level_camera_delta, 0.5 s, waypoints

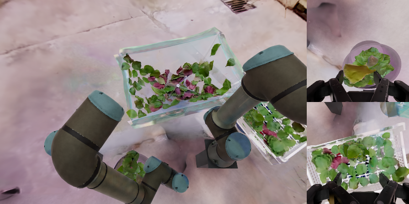R 769 825 453, 0 100 1, -25 -1 97, 87. L 26 1056 61, -32 93 16, -46 -1 -89, 71. Camera 1363, 1 89 45, 100 -2 0

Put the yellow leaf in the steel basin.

R500500500500500500501 L339632455515535519499
